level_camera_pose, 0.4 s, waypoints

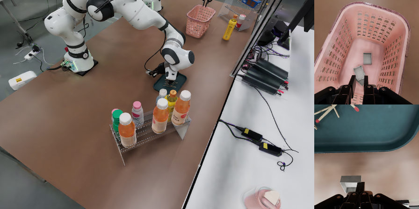R 11 827 870, -60 71 37, -53 -1 -85, 1. L 460 671 1590, -17 90 -40, -97 -8 24, 18. Camera 884, 5 81 59, 100 -6 0
R503707467440571537447499415001 L615668647483590460403492524018

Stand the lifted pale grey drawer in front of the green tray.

R503711467444574536447501415001 L613684641483591461403492524018
